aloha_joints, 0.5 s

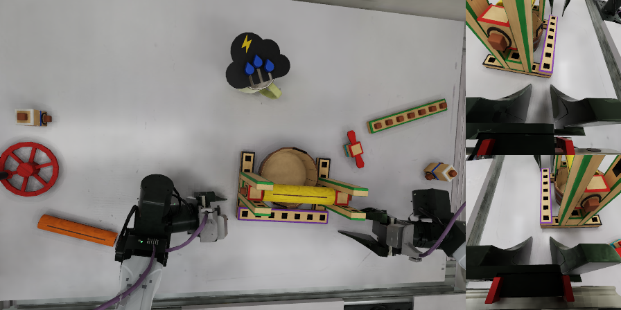R joints -7 107 49 -51 -70 -107, 254 -189 39, 1 94 -33, 100 -3 -5, 39. L joints -10 106 39 12 71 48, 288 111 25, 4 -95 -30, -99 -8 11, 40. Camera 449 208 702, -5 -17 -98, 4 -99 16
[-0.172, 1.855, 0.687, 0.201, 1.232, 0.835, 0.46, -0.128, 1.864, 0.861, -0.882, -1.227, -1.864, 0.45]

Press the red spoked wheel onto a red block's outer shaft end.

[-0.143, 1.797, 0.732, -0.071, 1.313, 1.105, 0.45, -0.174, 1.902, 0.934, -1.094, -1.261, -2.073, 0.44]
